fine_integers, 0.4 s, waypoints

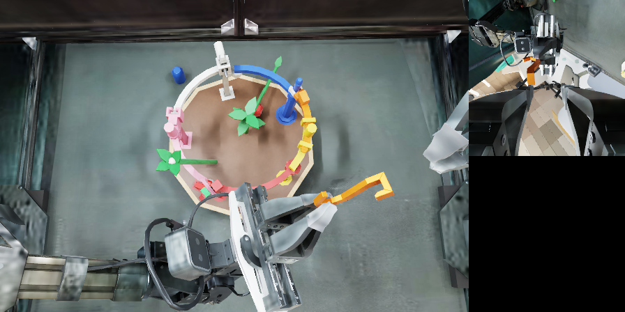R 74 -185 384, -42 78 -47, -18 -57 -80, 29. L 33 -82 345, 42 -57 71, 91 21 -37, 5. Camera 2 5 718, 22 1 -98, -1 -100 -1
7356,-18472,38438,-21076,-523,5721,2909,3264,-8195,34515,1677,8427,-14000,483

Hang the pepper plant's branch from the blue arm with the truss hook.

6632,-18699,40134,-19523,-824,6342,3002,2024,-7896,34497,2072,8348,-14352,0
